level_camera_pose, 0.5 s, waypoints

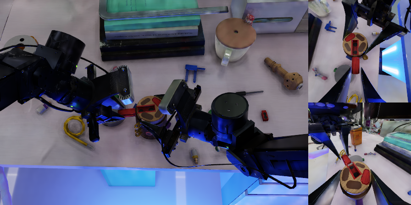R -8 592 301, -86 26 44, 45 0 89, 68. L -80 581 293, 60 79 8, 14 0 -99, 17. Camera 682, -1 88 48, 100 1 0
R498648325414526544545500589068 L480645323560579508514500401017

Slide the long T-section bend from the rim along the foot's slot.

R498648325414526544545500589026 L481645323560579508514500401010
